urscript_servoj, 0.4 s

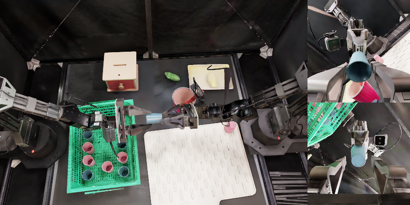R joints 0 -6 57 0 -51 46, 3 -34 225, 0 100 0, -70 0 71, 50. L joints 0 -2 55 2 -54 42, 2 18 227, -1 -100 0, -70 0 -71, 38. Camera -305 1 968, 45 0 -90, -5 -100 -2
servoj([-0.0012, -0.1114, 1.0021, -0.0062, -0.8817, 0.8112]) # right
rq_move(16) # right
servoj([-0.0025, -0.0316, 0.9557, 0.0402, -0.9477, 0.7289]) # left
rq_move(73) # left

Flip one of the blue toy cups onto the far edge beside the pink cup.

servoj([-0.0010, -0.0660, 0.9565, -0.0058, -0.8801, 0.8108]) # right
rq_move(139) # right
servoj([-0.0024, -0.0335, 0.9566, 0.0396, -0.9476, 0.7291]) # left
rq_move(107) # left
